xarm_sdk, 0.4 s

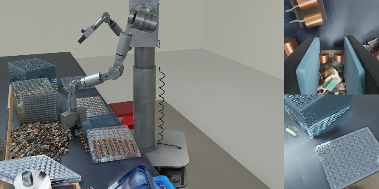R 528 -415 404, 72 -3 -69, -1 -100 3, 82. L 396 448 18, -1 0 -100, 58 82 0, 18. Base. Camera -67 2133 885, 4 -94 -34, -100 -5 0
right.set_servo_cartesian([527.6, -414.6, 403.9, 177.7, -46.2, 1.0])
right.set_gripper_position(850)
left.set_servo_cartesian([396.4, 448.4, 17.8, -179.9, -0.3, 144.7])
left.set_gripper_position(186)
base.move(0.0, 0.0, 0.0)

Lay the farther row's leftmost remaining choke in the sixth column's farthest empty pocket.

right.set_servo_cartesian([527.6, -414.8, 403.9, 177.7, -46.1, 1.0])
left.set_servo_cartesian([400.5, 450.6, 40.6, -180.1, -0.1, 144.7])
left.set_gripper_position(144)
